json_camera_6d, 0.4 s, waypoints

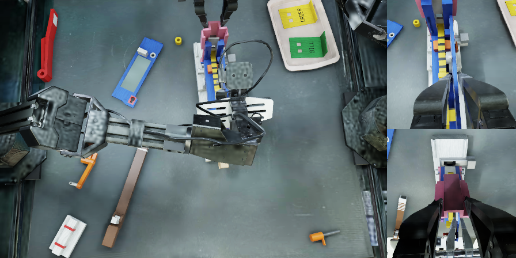R 44 -229 763, 1 43 90, 100 -9 3, 26. L 75 -84 789, -7 -56 82, 100 -9 2, 4. Camera 874, -1 -24 -97
{"right": {"position": [0.044, -0.229, 0.763], "rotation": [-0.092, -0.900, 0.425, 0.996, -0.087, 0.032], "gripper": 0.026}, "left": {"position": [0.075, -0.084, 0.789], "rotation": [-0.062, -0.821, -0.567, 0.996, -0.090, 0.021], "gripper": 0.004}}

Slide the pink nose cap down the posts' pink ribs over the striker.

{"right": {"position": [0.045, -0.220, 0.762], "rotation": [-0.091, -0.900, 0.427, 0.996, -0.085, 0.033], "gripper": 0.000}, "left": {"position": [0.076, -0.084, 0.789], "rotation": [-0.061, -0.821, -0.567, 0.996, -0.090, 0.022], "gripper": 0.000}}
